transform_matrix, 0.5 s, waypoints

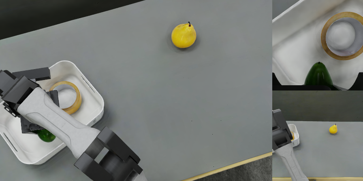R 413 124 67, 11 -3 -99, -47 -88 -2, 50. Camera 83 68 1040, 26 -21 -94, -62 -78 0
matrix: 0.875 -0.471 0.112 0.413 -0.470 -0.882 -0.035 0.124 0.115 -0.022 -0.993 0.067; gripper: 0.050

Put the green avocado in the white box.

matrix: 0.877 -0.472 0.092 0.408 -0.470 -0.882 -0.044 0.122 0.102 -0.004 -0.995 0.034; gripper: 0.009
